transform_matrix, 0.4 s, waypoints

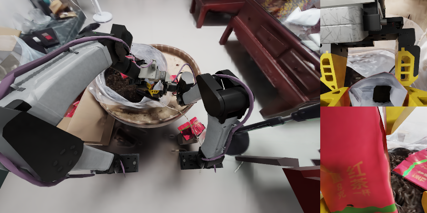R 385 30 556, 18 98 3, 96 -18 22, 80. L 353 37 617, 17 -58 -80, -93 17 -32, 45. Camera 49 8 981, 42 -4 -91, -4 -100 2
right matrix: -0.217 0.959 0.180 0.385 0.014 -0.181 0.983 0.030 0.976 0.216 0.026 0.556; gripper: 0.080
left matrix: -0.325 -0.931 0.165 0.353 -0.796 0.175 -0.579 0.037 0.511 -0.320 -0.798 0.617; gripper: 0.045

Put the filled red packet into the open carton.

right matrix: -0.202 0.920 0.336 0.373 0.051 -0.332 0.942 -0.021 0.978 0.207 0.020 0.563
left matrix: -0.128 -0.936 0.329 0.353 -0.930 -0.003 -0.368 0.142 0.345 -0.353 -0.870 0.632; gripper: 0.040
